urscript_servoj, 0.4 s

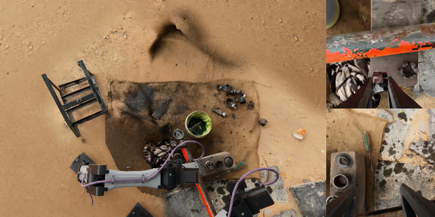R joints -23 108 108 -67 5 11, 401 -389 266, 33 -23 -92, -58 -82 0, 53. L joints -50 121 107 -59 -5 -15, 316 -159 173, 25 -17 -95, -57 -82 0, 19. Camera 301 -58 1100, 20 16 -97, 63 -77 0
servoj([-0.4084, 1.8935, 1.8907, -1.1681, 0.0804, 0.1870]) # right
rq_move(104) # right
servoj([-0.8788, 2.1127, 1.8713, -1.0349, -0.0843, -0.2617]) # left
rq_move(200) # left

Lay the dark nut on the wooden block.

rq_move(106) # right
servoj([-0.8803, 2.1113, 1.8323, -1.0025, -0.0827, -0.2631]) # left
rq_move(210) # left
